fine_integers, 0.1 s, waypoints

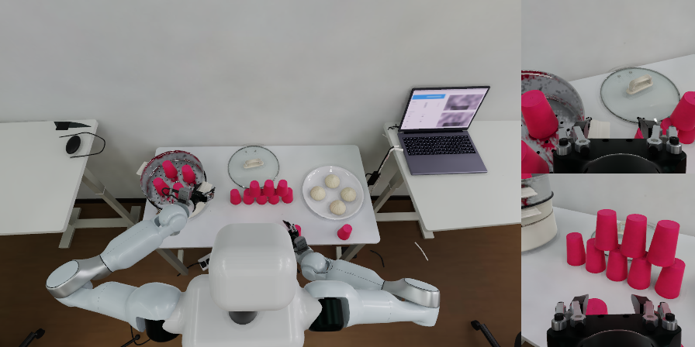R 394 -135 133, 76 39 -52, 45 -89 0, 61. L 537 177 254, 74 -28 -61, -34 -94 1, 61. Camera -93 -48 1414, 51 -1 -86, -3 -100 -1
39421,-13513,13267,-24857,-5912,-14006,6055,53749,17658,25381,26466,-4656,12940,6144

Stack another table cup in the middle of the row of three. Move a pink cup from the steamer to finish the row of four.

35663,-12847,11596,-24770,-6186,-13765,6170,52295,27235,26562,27647,-2794,12844,6204
